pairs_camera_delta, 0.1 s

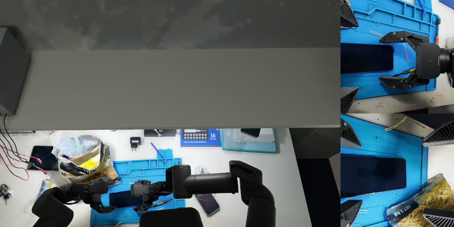R -173 398 1235, -63 42 65, -12 -89 45, 93. L -242 368 1161, 57 31 76, 12 88 -46, 99. Camera 1296, -1 -45 -89

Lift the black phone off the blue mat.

R: position x=+0 y=+4 z=+4 rotation rx=-0.1 ry=+0.1 rz=+0.1 grip=-36 | L: rotation rx=+0.0 ry=+0.0 rz=-0.1 grip=+1
